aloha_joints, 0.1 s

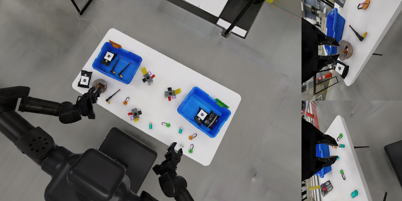R joints 25 -79 27 -140 86 7 64, 274 -297 86, 50 -14 -86, 31 95 3, 42. L joints -64 85 -121 -131 -85 31 -63, 325 393 92, 57 34 -75, -52 86 -1, 33. Camera 292 -82 1152, 15 9 -98, 52 -85 0
[-1.120, 1.484, -2.108, -2.292, -1.477, 0.538, -1.102, 0.32, 0.429, -1.387, 0.479, -2.450, 1.498, 0.116, 1.113, 0.41]

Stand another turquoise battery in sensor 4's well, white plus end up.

[-1.120, 1.484, -2.108, -2.292, -1.477, 0.538, -1.102, 0.32, 0.418, -1.369, 0.473, -2.429, 1.477, 0.117, 1.141, 0.42]
